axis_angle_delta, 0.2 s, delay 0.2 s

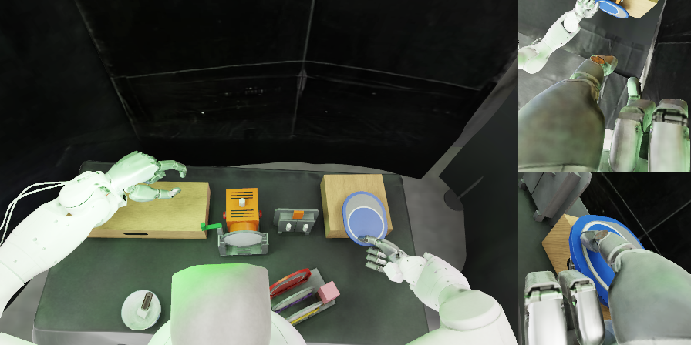R 432 -364 109, 45 89 0, 0 0 100, 3, tips -41 -89 192, -41 -99 192, -26 -78 97, -6 -80 91, 13 -86 80. L 462 152 389, 12 -73 -67, 89 -22 40, 26, tips -45 79 194, -44 113 194, -25 78 97, -4 81 92, 15 85 82. Camera 48 -43 1220, 48 0 -88, 4 -100 2

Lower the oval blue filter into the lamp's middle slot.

right position: 0.0 0.0 0.0; rotation: -0.48 0.86 0.18 0.1; gripper: 0.0
left position: 4.9 4.7 3.8; rotation: -0.54 -0.16 0.83 11.2; gripper: 2.8; thumb: 0.0 0.0 0.0; index: 0.0 -0.1 0.0; middle: 0.0 0.0 0.0
